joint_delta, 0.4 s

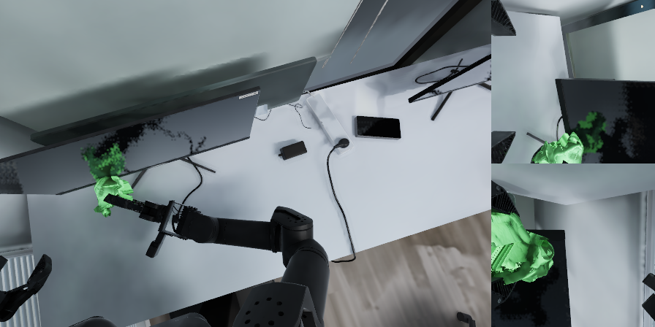R joints -20 -29 75 -95 62 13 -24, 366 145 126, 56 82 8, -5 -7 100, 65. L joints 54 7 46 -159 23 47 -35, 271 336 197, 80 -21 -56, -25 -97 1, 108. Camera 198 -231 871, 20 -7 -98, -28 -96 1

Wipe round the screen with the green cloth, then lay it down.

R502462490485486485485460
